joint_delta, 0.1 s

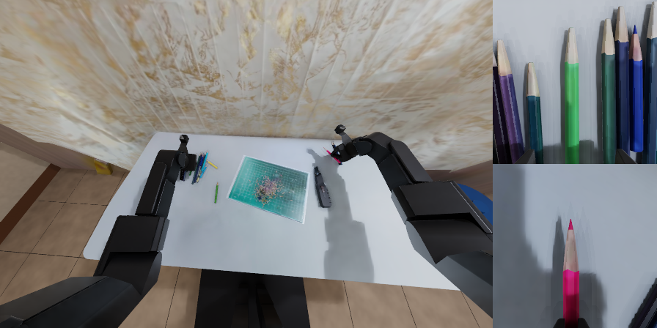R joints -22 33 10 -62 -30 35 59, 588 -366 41, 34 20 -92, 48 -88 -2, 6. L joints 8 -14 -2 84 14 -3 -67, 548 278 27, 41 -2 -91, -6 -100 0, 40. Torso joints 41. Base. Camera 218 27 594, 50 0 -87, 0 -100 0

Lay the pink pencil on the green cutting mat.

R544485477409496406561494 L500500500496500498518477 B500500500
